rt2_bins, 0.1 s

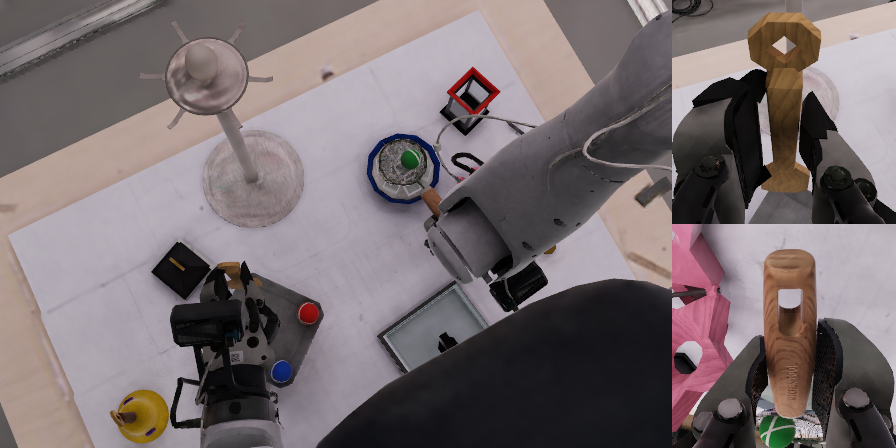R 329 -213 53, 19 -13 -97, -16 97 -17, 23. L 369 76 237, 91 -34 -25, -34 -94 1, 14. Camera 195 35 1134, 19 -10 -98, -45 -89 0

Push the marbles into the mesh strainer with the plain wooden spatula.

0 128 128 128 128 128 128 237 128 128 128 128 128 128 255
